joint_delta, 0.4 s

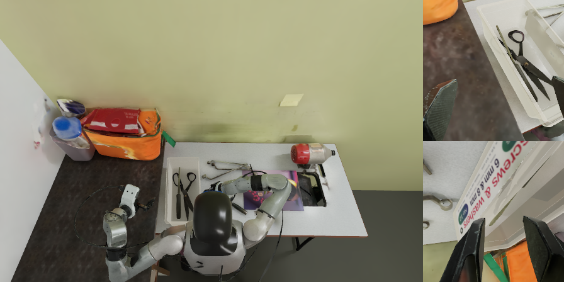R joints -104 -57 100 -32 -37 -13 26, 223 23 147, 21 57 -80, -56 74 38, 32. L joints 48 65 103 -34 -70 78 -54, 161 280 255, 73 -33 -60, -37 -93 5, 82. Camera -152 21 1124, 56 -1 -83, 0 -100 1

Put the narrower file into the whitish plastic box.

R599378501462239343436501
